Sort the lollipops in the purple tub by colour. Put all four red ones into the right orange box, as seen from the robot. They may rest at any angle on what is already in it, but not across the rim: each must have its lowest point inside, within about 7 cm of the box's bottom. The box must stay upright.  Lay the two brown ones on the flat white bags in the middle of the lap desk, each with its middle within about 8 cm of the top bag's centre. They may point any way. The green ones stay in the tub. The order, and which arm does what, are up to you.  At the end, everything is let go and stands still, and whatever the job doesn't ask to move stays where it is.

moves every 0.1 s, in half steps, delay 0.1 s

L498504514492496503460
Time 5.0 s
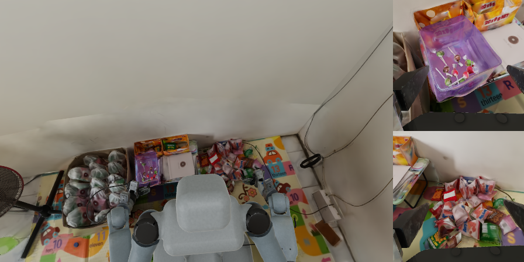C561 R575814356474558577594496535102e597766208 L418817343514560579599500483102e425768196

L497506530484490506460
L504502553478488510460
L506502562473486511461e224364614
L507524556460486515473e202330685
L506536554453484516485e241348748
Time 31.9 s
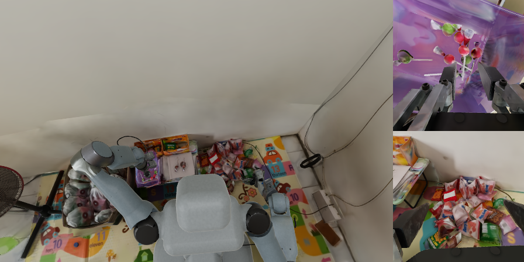C561 R575814356474558577594496535102e597766208 L421842353502600496552495415030e399684322

hold
L501526503504496500500
L503548504504492500500
L503540493501492498500
L504532497
L502532501
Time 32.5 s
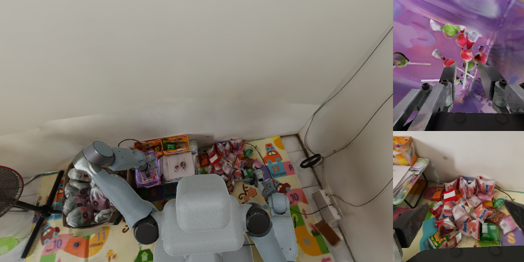C561 R575814356474558577594496535102e597766208 L422849354503600499555498417030e398689324

L503534499
L503528499500496500500
L503520499
L501514498
L500512500
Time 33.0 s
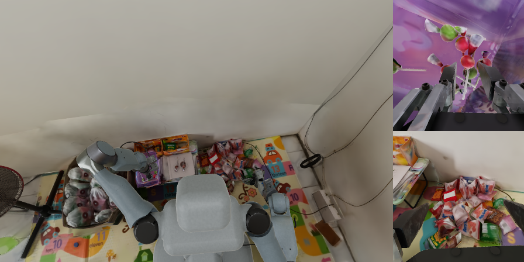C561 R575814356474558577594496535102e597766208 L422856353503600499556498417030e398694327

L500514500
L500514500
L500512500
L502512501
L502508501
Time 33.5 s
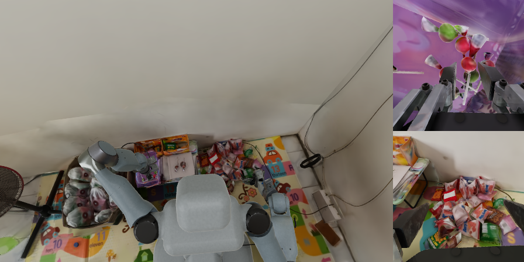C561 R575814356474558577594496535102e597766208 L422859353503600499556498417030e397697328

Le493506497
Le492504494
hold
hold
hold
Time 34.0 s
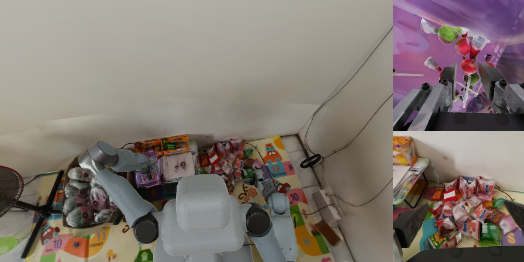C561 R575814356474558577594496535102e597766208 L422859353503600499556498417030e397698328

L500500500500500500470
L500500500500500500470
L500500500500500500481
L500500500500500500481
L500500500500500500481
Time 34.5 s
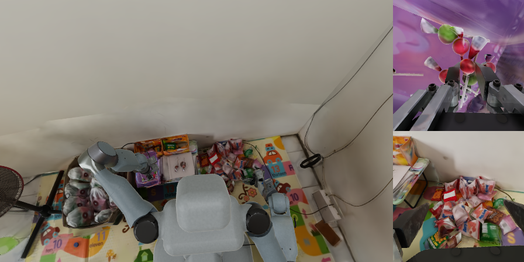C561 R575814356474558577594496535102e597766208 L422859353503600499557498418020e397697327

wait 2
L500482500
L500464500
L500448500
L501444498
L501466498
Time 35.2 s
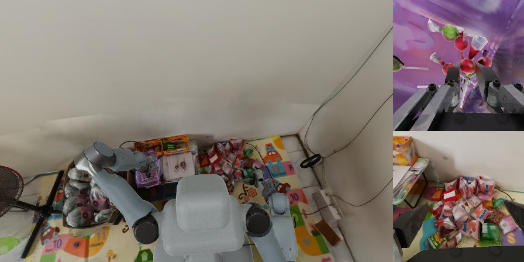C561 R575814356474558577594496535102e597766208 L422850354503600499557498418020e396693325

L502488496
L501500494
L502500496
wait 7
L499470502
L498440504
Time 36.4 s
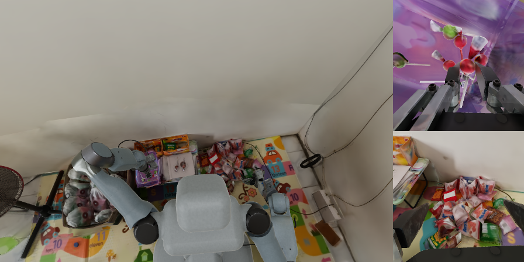C561 R575814356474558577594496535102e597766208 L422847353503600498557497418020e397687321

L506414520502502501490
L515404529504506502490
L529422547505508503490
L537448553505508503490
L540464556504508500490
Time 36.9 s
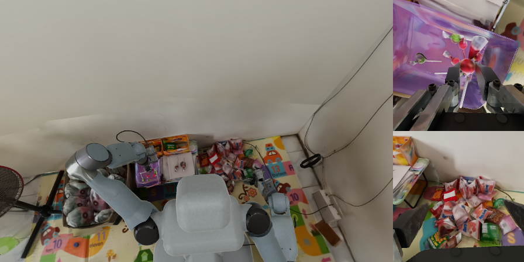C561 R575814356474558577594496535102e597766208 L427829360502600500553499415020e402676317

L540476561506508501490e555482534
L543488564505510503490e561488544
L542496561505512504490
L544500562505510503490
L548500562504508502490
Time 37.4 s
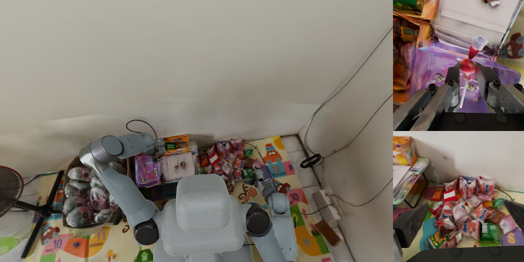C561 R575814356474558577594496535102e597766208 L438826374500600504545503411020e414674325

L548500562504508502490e550508539
L547500564506510501490e549508536
L546500563506510501490
L546500561505510503490
L549498565505510503490
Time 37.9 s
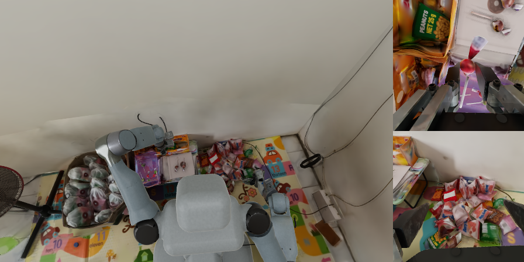C561 R575814356474558577594496535102e597766208 L449826388499600507538507408020e424677333

L549500565504510500490
L547500564506508501490e520530527
L546504563505508503490e518534528
L545506554504508502490
L537506548504508500490
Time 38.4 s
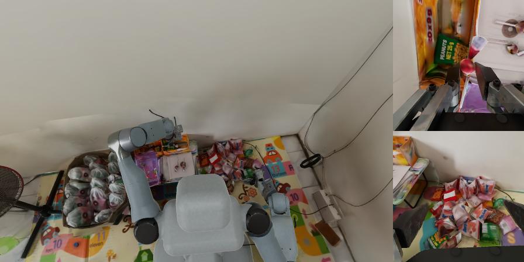C561 R575814356474558577594496535102e597766208 L460827402498599510530510405020e431683340

L526504539504506500490
L518502528
L514508522e495524511
L511512518502502501490e490526511
L513514515
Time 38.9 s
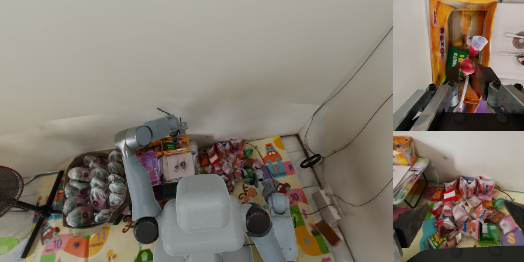C561 R575814356474558577594496535102e597766208 L465828408498599512527512404020e434687343

L511510514
L507508512
L507508510500502500490
L507508510
L507508512e493516506
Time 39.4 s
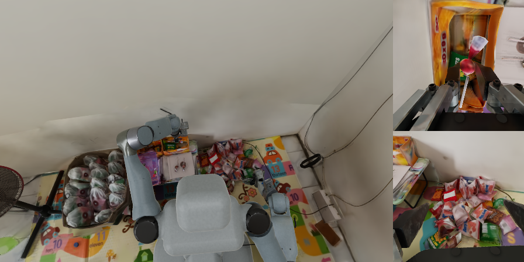C561 R575814356474558577594496535102e597766208 L466831410498599512526512404020e434691345

L505504509e488514503
L505502504
L502500505
L500500504
hold
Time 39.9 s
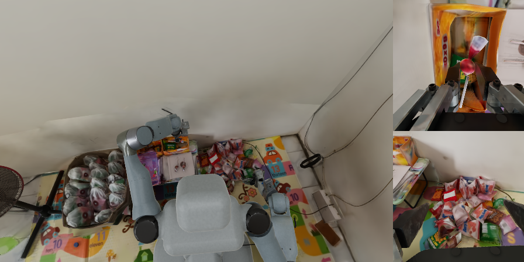C561 R575814356474558577594496535102e597766208 L467831411498599512526512404020e434694346

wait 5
L505526504501504498490
L508554511
L507574508
L507574510500502500490
L504564511e492562516
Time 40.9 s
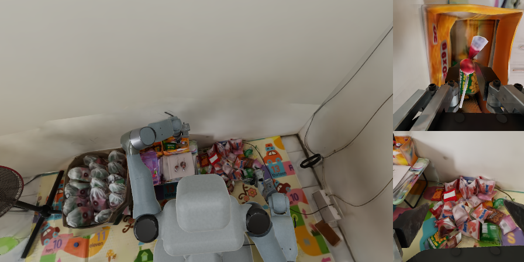C561 R575814356474558577594496535102e597766208 L469843413500599513524512404020e435702349

L501554507e488558512
L506546505
L505538504
L502530505
L503522504
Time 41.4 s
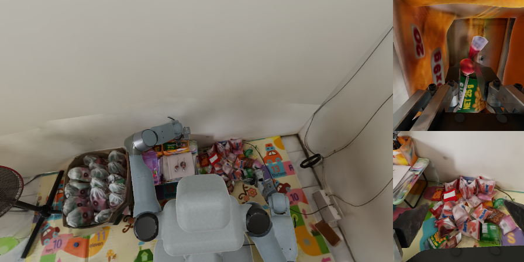C561 R575814356474558577594496535102e597766208 L469854415499599513524512404020e434713352

L503518504
L501516503e491520500
L501514503e487520500
L504512500
L504512502
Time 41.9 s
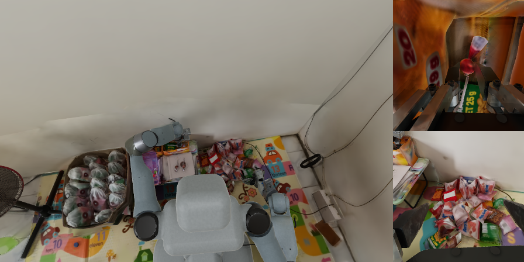C561 R575814356474558577594496535102e597766208 L469858415499599513524513404020e434717352

L502512501
L502510501
L503504499
hold
hold
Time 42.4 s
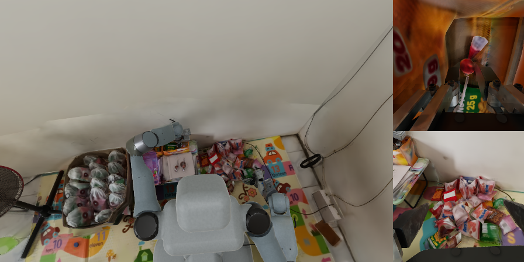C561 R575814356474558577594496535102e597766208 L468859416499599513524513404020e434719352

hold
L503502499500502500514
L503502499500502500511
L501502498500502500509
hold
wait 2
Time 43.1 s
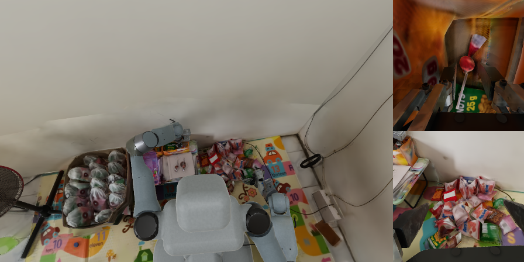C561 R575814356474558577594496535102e597766208 L469860416500599513523513404030e433717352

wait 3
L499470497500494500500
L501440494498490499500
L500406496499478497500
L499392488499466497500
L482404472499464497500
L467422456497466496500
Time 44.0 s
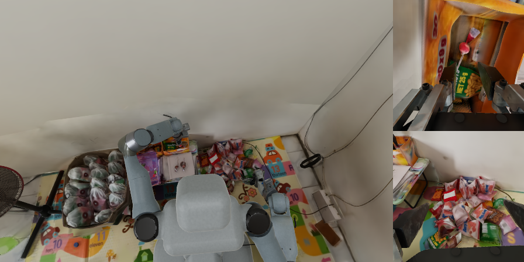C561 R575814356474558577594496535102e597766208 L466840412498599511544511411030e427705348

L455450446497470496500e464432463
L453464449498474499500e476436467
L446474446497476501500
L467484467500486500500
L470488466498488499500e498462481
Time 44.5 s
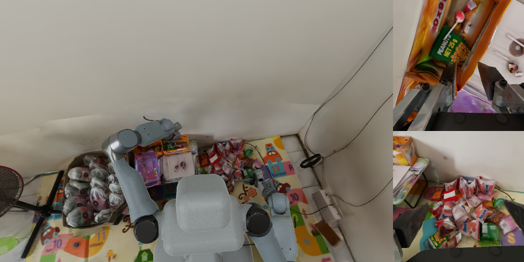C561 R575814356474558577594496535102e597766208 L455831401497600509563509423030e418692340

L461486455498482499500e498452475
L439482452499478502500
L463488465498486499500
L468488465498486499500e505464480
L460486457498482499500e507454475
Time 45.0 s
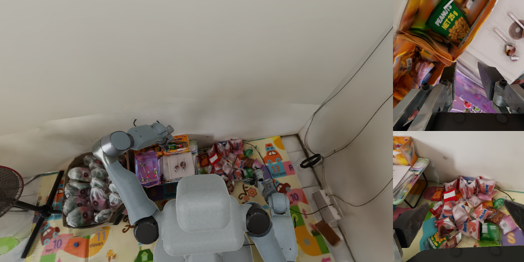C561 R575814356474558577594496535102e597766208 L447829391498600507574506433030e414684333

L440484448499478502500
L463490465498486499500
L468490465498486499500e513466482
L460486459498480499500e518456475
L441482446497478501500
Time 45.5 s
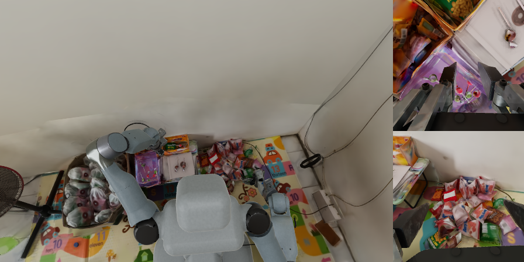C561 R575814356474558577594496535102e597766208 L436826381497600505584505446030e414676327

L463488465499486502500
L468494465498484499500e516474485
L460496457499478497500e518470484
L439496447497476501500
L446510446497474501500
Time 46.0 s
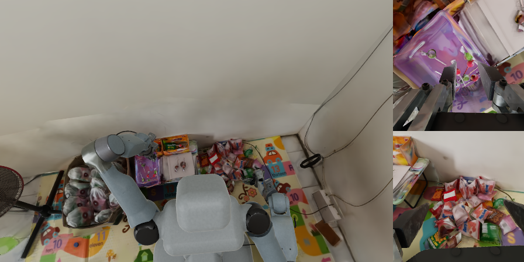C561 R575814356474558577594496535102e597766208 L425824370497600503592504461030e415670322

L452524451498470499500
L463526456496476498500e499502502
L471538467496478498500e505512518
L476546476498480499500
L478548476498482499500
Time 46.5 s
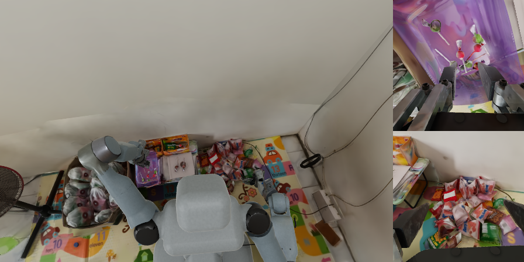C561 R575814356474558577594496535102e597766208 L416832361498600501598503482030e412672322

L483538485498484499500
L488524492498490499500
L492520498
L495520502500496500500
L496520500
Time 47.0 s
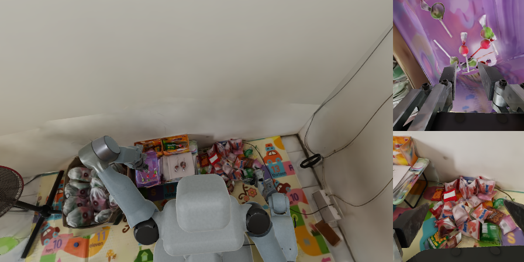C561 R575814356474558577594496535102e597766208 L414839358498600499599502489030e409677324

L498516504
L498514504502498501500
L498512504
L499512502500496500500
L499512502
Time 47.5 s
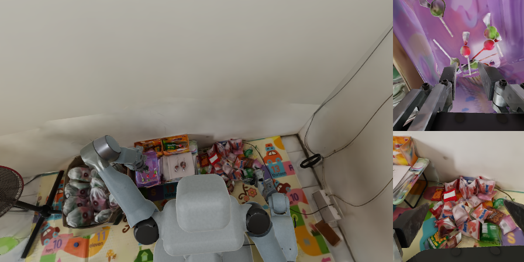C561 R575814356474558577594496535102e597766208 L413843358498600499600502491030e409680326

L498508504
L498502504
L499500506
L499500506
L500500504
L500498504
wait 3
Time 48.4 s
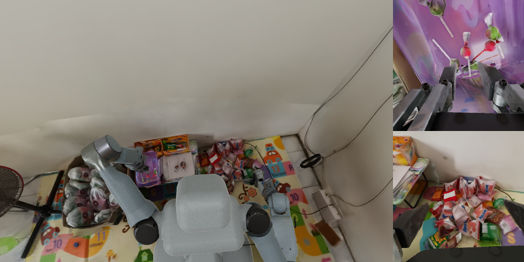C561 R575814356474558577594496535102e597766208 L413844358498600499600502492030e408682328

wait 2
L501526498
L501550498
L501542494
L500534496
L500534500
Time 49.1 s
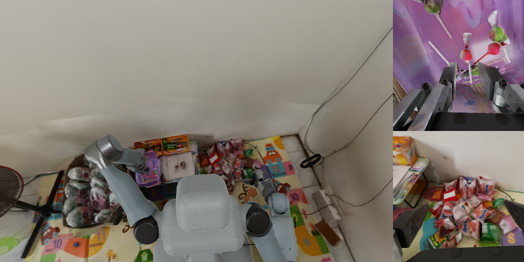C561 R575814356474558577594496535102e597766208 L413851358498600500600502492030e407687331

L500536496e485534508
L501530498e485528504
L501520498
L501516498
L500514500
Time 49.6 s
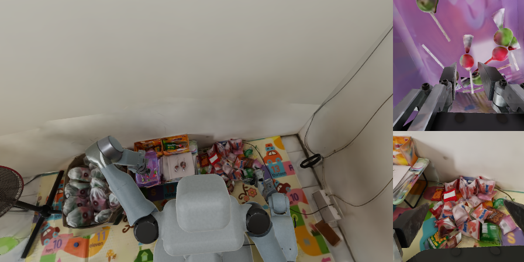C561 R575814356474558577594496535102e597766208 L413857358498600500600502492030e405693333

L500514500
L500514500
L501514498
L501514498
L500510500
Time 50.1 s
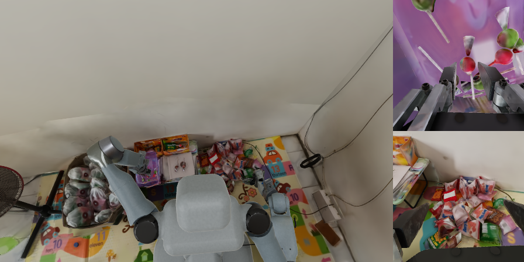C561 R575814356474558577594496535102e597766208 L413860358498600499600502492030e405695334

L500504500
hold
hold
hold
L501500498500500500470
L501500498500500500470
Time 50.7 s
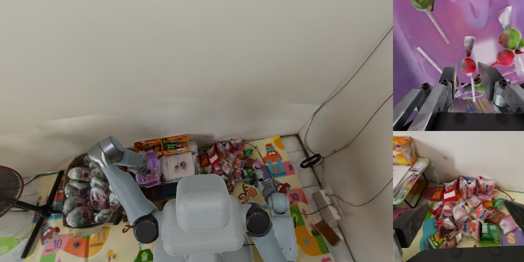C561 R575814356474558577594496535102e597766208 L413861358498600500600502492021e405695334

L501500498500500500480
L501500498500500500480
L501500498500500500480
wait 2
L500482500
L500464500
L499450502
L500446500
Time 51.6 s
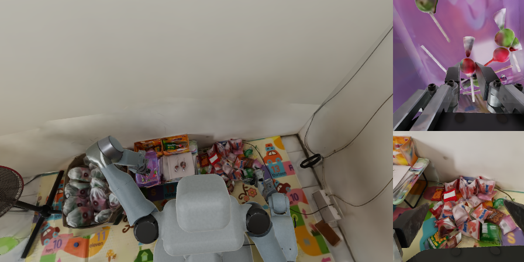C561 R575814356474558577594496535102e597766208 L413855358497600500600503492021e405692332

L500468500
L500490500e490494489
L500500496e490502493
hold
hold
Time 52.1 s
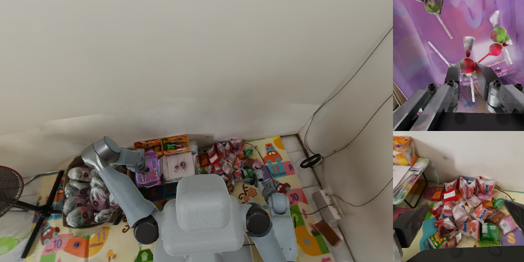C561 R575814356474558577594496535102e597766208 L413851358498600500600502492021e405686328

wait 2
L506474507500506500490
L512450512500512500490
L521420525504520502490
L525406527504524502490
L540406538504530502490
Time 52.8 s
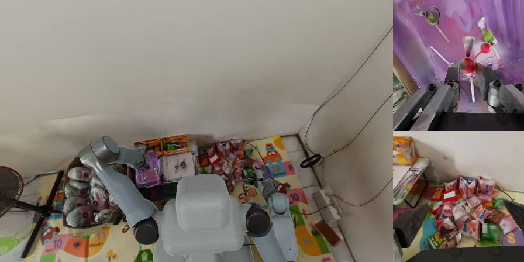C561 R575814356474558577594496535102e597766208 L417837361497600501598503479021e409679325

L547416546504534502490
L555442552504532502490
L553464551504530502490
L543480544504524502490e554486521
L543492544504522502490e555496528
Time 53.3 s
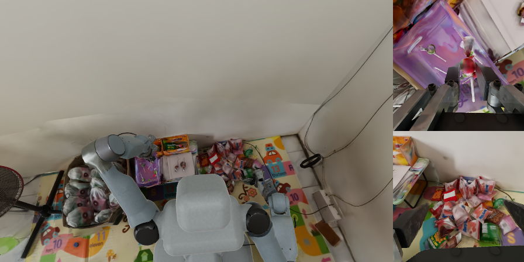C561 R575814356474558577594496535102e597766208 L430824372496600504589505454021e418670324

L546502548503524504490
L549506547502524501490
L550508550502524501490
L551510552504524502490
L553510551504524502490
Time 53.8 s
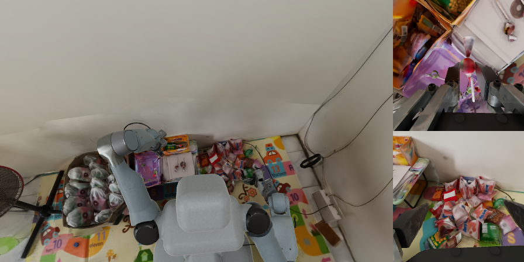C561 R575814356474558577594496535102e597766208 L441825383495600507577508436021e428672331

L552512549502524501490e515528529
L553512551502524501490e511532529
L556512550503522499490
L553514551504524502490
L552518553504526502490
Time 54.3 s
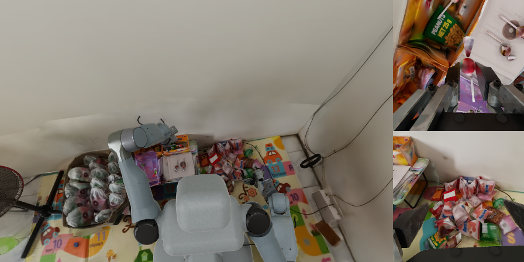C561 R575814356474558577594496535102e597766208 L454828395496599510561510421021e434679338

L550518550502524501490e511540527
L546526548502522501490e502548529
L550534550503524499490
L546534543503522499490
L537542539502520501490
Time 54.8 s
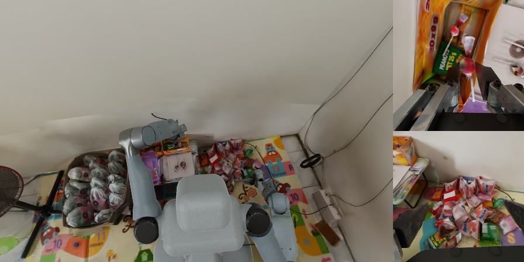C561 R575814356474558577594496535102e597766208 L466835406497599513542512410021e439689345

L529552538502522501490e500566529
L523552531502520501490e488568525
L523550526501514498490
L520546523502512501490
L515540520502512501490e496552514
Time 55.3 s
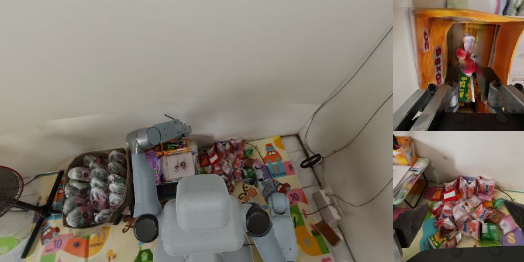C561 R575814356474558577594496535102e597766208 L472847413498599515526514405021e440702350

L508534515502510501490e484548510
L507524512
L508520506498502499490
L504516506
L502516505e483528503
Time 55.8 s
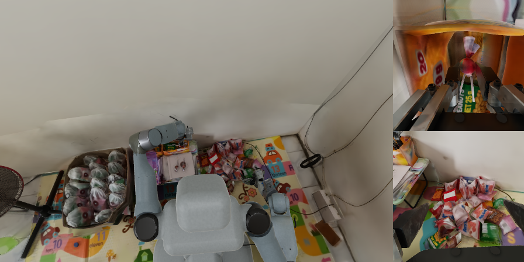C561 R575814356474558577594496535102e597766208 L473853415499599515522515403021e440710352

L498516504e478528501
L504514502
L504512502501502498490
L500512504
L498512504
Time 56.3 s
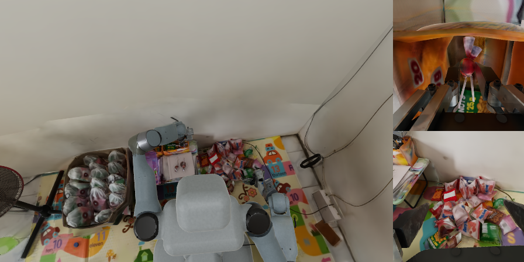C561 R575814356474558577594496535102e597766208 L473856416499599515520515403021e438714353

L498506504e491514500
Le489510499
hold
hold
hold
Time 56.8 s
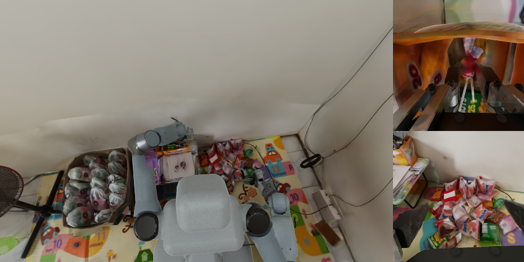C561 R575814356474558577594496535102e597766208 L473856417499599516520515403021e437716353

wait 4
L500500500500500500514
L500500500500500500511
L500500500500500500509
hold
hold
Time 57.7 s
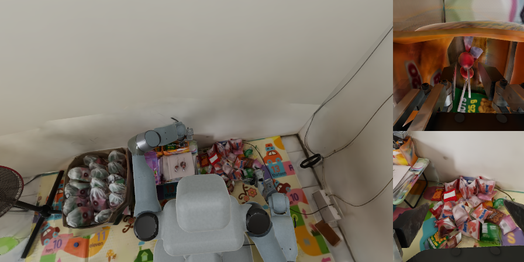C561 R575814356474558577594496535102e597766208 L473857416499599515520515403030e436715352

hold
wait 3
L497470492
L494440484
L489408473
L485396457
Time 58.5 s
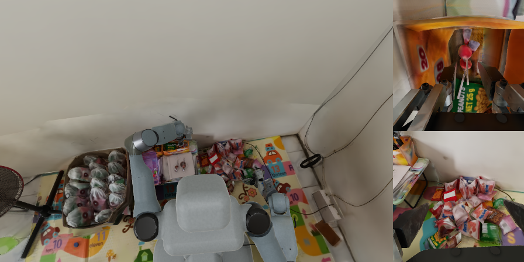C561 R575814356474558577594496535102e597766208 L471847414499599515521515403030e432707349

L471398444499496497500
L462408436498494495500
L455440435499492493500
L455466439497490492500
L454480439495488491500e460458457
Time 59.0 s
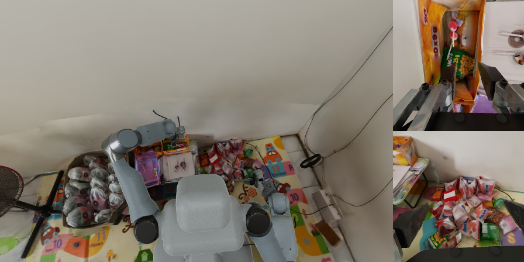C561 R575814356474558577594496535102e597766208 L461828400503599514528513405030e418690338

L469486461498492495500e491460472
L462492463500492496500
L457498451497488492500
L446500442496484489500
L468498461499490493500e479480470
